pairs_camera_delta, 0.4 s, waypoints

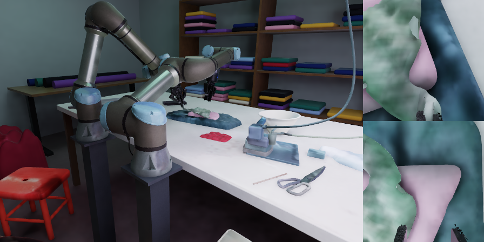R 172 -143 1559, -20 98 0, 53 11 84, 45. L 5 -106 1521, 37 90 23, -76 43 -48, 9. Camera 432, 0 -96 -29

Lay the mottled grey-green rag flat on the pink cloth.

R: position x=-15 y=+31 z=-37 rotation rx=+2.7 ry=+12.9 rz=+0.9 grip=-1 | L: position x=+0 y=+0 z=+0 rotation rx=+0.0 ry=+0.0 rz=-0.1 grip=-9
